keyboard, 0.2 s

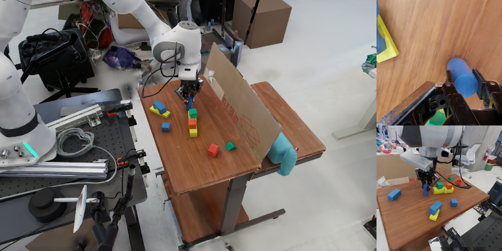R -1 789 880, 0 100 -1, 78 1 62, 30. Camera 837, 0 73 68, 100 1 0

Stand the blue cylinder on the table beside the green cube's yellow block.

> x30
